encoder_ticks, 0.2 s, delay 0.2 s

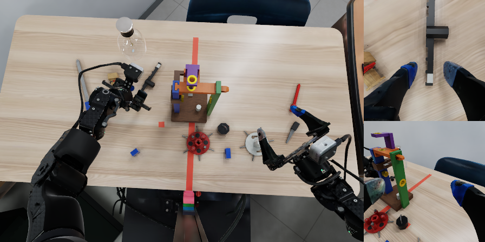R joints -6 71 -47 89 49 9 52, 277 -199 229, 81 59 -1, 59 -81 -1, 92. L joints -39 -27 51 42 -39 -17 30, 396 176 32, 46 -23 -86, -47 -88 -2, 36. Camera 143 19 762, 22 1 -98, 6 -100 0
1981,2858,1512,3064,2610,2154,2641,92,1609,1743,2623,2521,1599,1860,2386,36

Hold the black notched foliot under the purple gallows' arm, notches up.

1981,2858,1512,3064,2610,2154,2641,92,1589,1787,2636,2423,1618,1836,2329,36
